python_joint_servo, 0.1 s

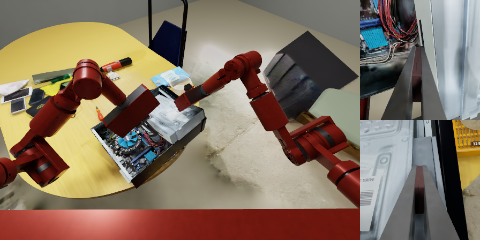R joints 158 -98 -120 -58 36 89 0, 579 -16 131, 35 41 -84, 63 -77 -11, 0. L joints -130 -92 139 -101 -45 102 -105, 457 90 124, 1 -42 -91, 60 -72 34, 0. Torso joints 585. Base. Head 0 53. Camera 113 1 655, 60 -1 -80, 0 -100 1
right.servo_j([2.754, -1.718, -2.094, -1.011, 0.634, 1.549, -0.008])
right.gripper.move(0.000)
left.servo_j([-2.263, -1.601, 2.427, -1.758, -0.791, 1.777, -1.836])
left.gripper.move(0.000)
torso.move(0.585)
base.move(0.000, 0.000, 0.000)
head.move(-0.001, 0.926)

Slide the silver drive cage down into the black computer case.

right.servo_j([2.766, -1.733, -2.089, -0.980, 0.640, 1.541, -0.011])
left.servo_j([-2.269, -1.597, 2.419, -1.753, -0.792, 1.766, -1.821])
head.move(0.000, 0.923)
